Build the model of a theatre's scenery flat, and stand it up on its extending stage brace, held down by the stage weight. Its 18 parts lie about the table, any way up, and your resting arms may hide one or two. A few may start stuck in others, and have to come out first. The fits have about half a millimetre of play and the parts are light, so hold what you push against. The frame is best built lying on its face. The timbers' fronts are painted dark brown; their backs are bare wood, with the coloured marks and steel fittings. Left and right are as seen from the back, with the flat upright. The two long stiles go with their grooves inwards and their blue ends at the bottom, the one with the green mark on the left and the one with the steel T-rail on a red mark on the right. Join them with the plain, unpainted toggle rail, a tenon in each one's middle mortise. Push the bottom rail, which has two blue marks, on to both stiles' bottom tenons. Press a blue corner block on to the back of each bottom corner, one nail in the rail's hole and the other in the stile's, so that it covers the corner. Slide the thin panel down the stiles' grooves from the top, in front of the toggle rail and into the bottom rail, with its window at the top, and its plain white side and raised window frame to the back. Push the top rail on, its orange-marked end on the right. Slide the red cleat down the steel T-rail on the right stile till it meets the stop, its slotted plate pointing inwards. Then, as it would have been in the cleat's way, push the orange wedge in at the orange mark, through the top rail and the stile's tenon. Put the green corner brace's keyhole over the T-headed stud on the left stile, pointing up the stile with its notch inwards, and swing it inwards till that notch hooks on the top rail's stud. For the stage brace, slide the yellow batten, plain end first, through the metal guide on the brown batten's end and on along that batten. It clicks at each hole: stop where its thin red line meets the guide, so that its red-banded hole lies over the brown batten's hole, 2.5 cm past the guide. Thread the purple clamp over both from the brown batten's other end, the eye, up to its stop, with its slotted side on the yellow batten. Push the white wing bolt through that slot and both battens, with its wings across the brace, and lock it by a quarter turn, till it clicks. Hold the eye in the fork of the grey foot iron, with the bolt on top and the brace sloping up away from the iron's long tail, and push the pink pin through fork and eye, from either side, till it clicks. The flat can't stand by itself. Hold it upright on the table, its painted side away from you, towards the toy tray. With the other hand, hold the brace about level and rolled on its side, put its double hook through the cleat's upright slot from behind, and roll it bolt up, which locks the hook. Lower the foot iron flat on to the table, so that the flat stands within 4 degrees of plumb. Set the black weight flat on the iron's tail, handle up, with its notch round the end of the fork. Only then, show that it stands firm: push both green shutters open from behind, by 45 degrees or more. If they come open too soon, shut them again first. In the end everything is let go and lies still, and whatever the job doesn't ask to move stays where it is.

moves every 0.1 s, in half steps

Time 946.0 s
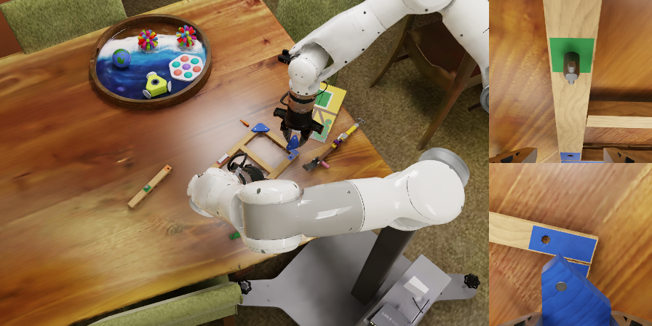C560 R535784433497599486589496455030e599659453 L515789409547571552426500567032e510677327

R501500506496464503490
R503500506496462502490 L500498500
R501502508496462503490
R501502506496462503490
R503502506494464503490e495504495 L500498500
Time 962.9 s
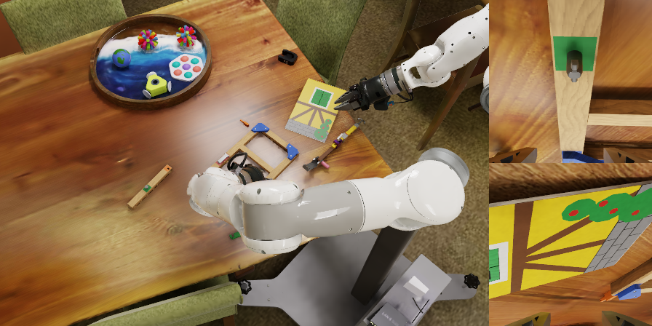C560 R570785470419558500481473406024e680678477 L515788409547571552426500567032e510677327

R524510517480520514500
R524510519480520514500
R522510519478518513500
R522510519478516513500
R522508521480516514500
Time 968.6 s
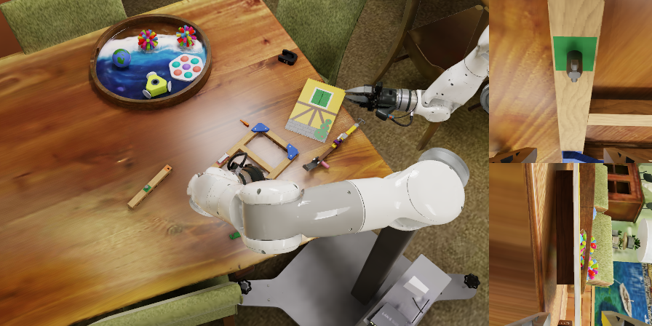C560 R582797493401503517496400492024e675719473 L515788409547571552426500567032e510677327

R491498505
R494498503e507508493
R495498505e509508493
R497500506
R496498503
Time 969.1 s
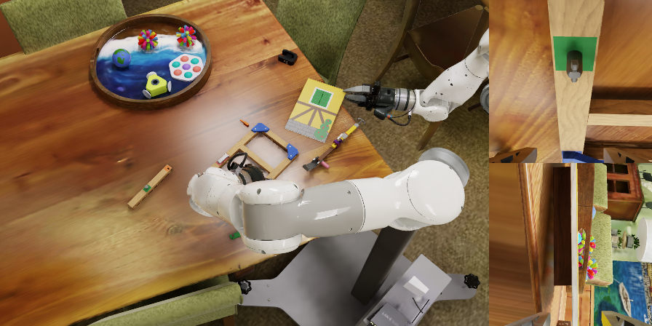C560 R581797493401502517496400492024e676719472 L515788409547571552426500567032e510677327

R496500502
R496500503
R494498503
R494498503
R494498503
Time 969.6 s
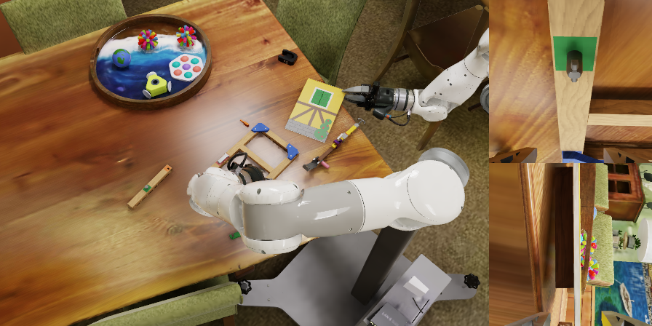C560 R580797493401503517496400492024e675719472 L515788409547571552426500567032e510677327

R494498503
R494498503
R493498505e505508495
R493498505e505508493
R499498506
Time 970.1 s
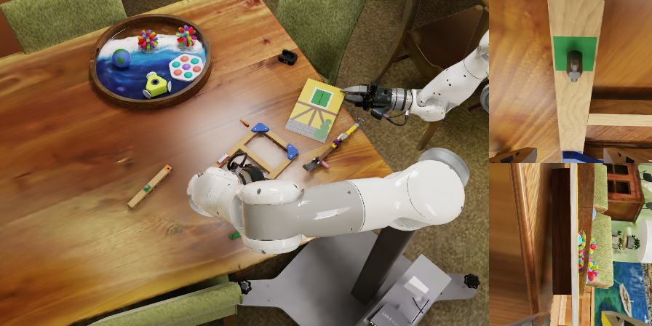C560 R578797494401502517496400492024e676720472 L515788409547571552426500567032e510677327

R502500504
hold
hold
hold
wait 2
R500500500500498502475
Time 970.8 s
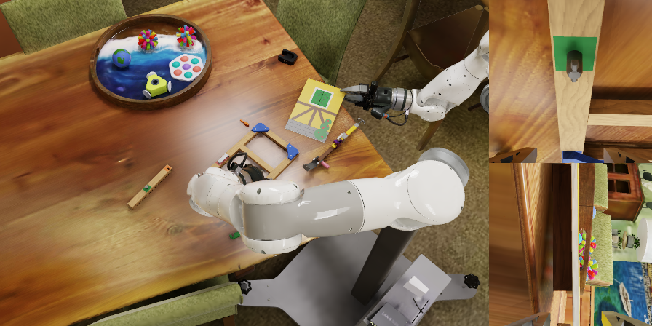C560 R579797494401502517496400492017e676720471 L515788409547571552426500567032e510677327

R500500500500498502475
R498500500500500500489
hold
hold
hold
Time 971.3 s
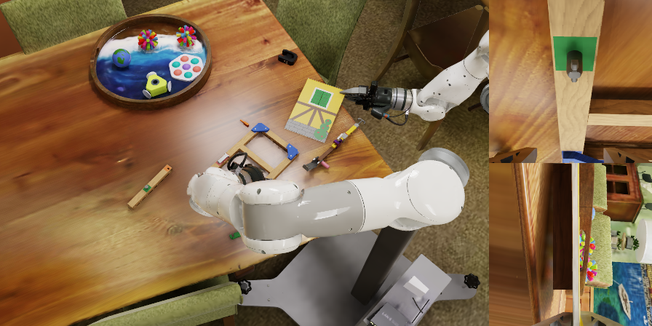C560 R579797494401502517496400492003e676720471 L515788409547571552426500567032e510677327

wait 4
R500492500
R500484500
R499474494492498503497
R497472488484498502497
R496472485480498502497
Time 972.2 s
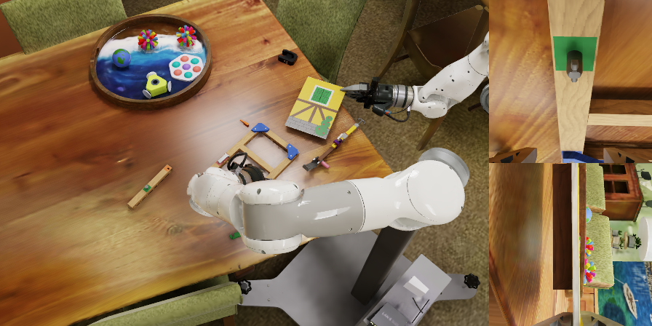C560 R578793493401503516497400499003e679716472 L515788409547571552426500567032e510677327

R495474487481498504497
R495474487481498504497
R495472487480498502497
R495470489480498502497
R495474489482498502497
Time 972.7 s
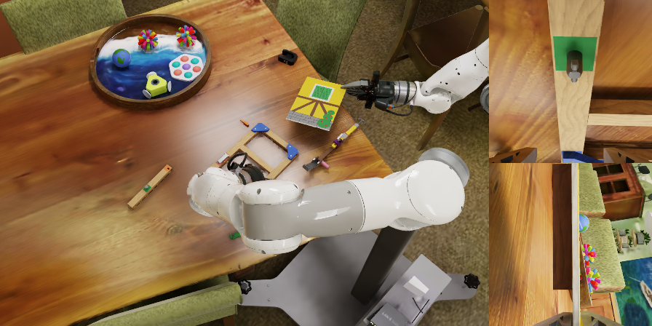C560 R577787490401504513499401517003e682711472 L515788409547571552426500567032e510677327

R495474489482498502497
R495470487479498504497
R493468487479498504497
R495474491482498502497
R495472491482500502497
